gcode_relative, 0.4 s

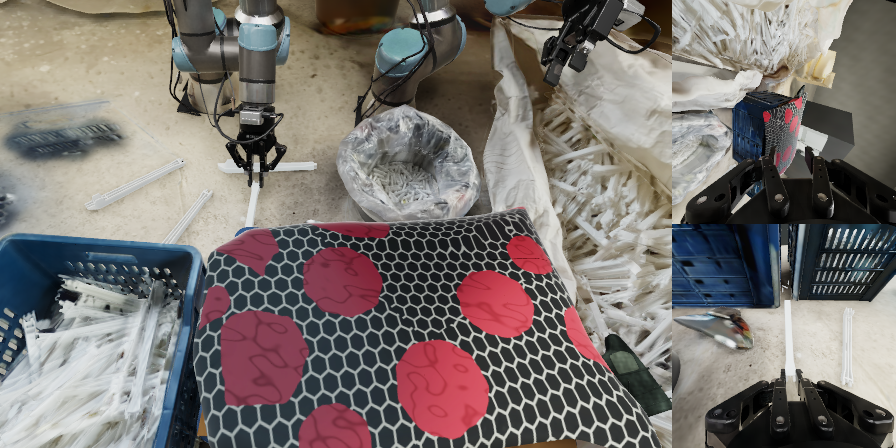R 326 -54 60, 58 3 -82, 6 -100 0, 18. L 318 462 423, 89 -28 -36, 42 22 88, 49. Camera 924 147 842, -55 -1 -84, -11 99 6

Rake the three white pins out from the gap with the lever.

T1 G91 G1 X78.3 Y6.7 Z-4.5 A0.4 B-0.8 C1.1 S0.0
T2 G91 G1 X0.1 Y0.1 Z0.3 A0.0 B0.0 C0.0 S48.6
